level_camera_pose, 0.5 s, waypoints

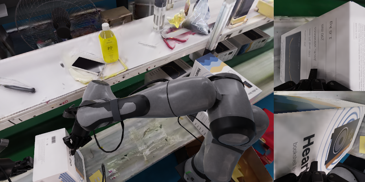R -283 759 252, -41 76 -50, 70 61 37, 0. L -418 759 196, 48 81 33, 77 -57 30, 0. Camera 1067, 0 79 62, 100 0 0
R429690313459576450570561537000 L395690299548581533577443530000

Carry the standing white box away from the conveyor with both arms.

R421688308455573449570565531000 L402690298555577531574437525000
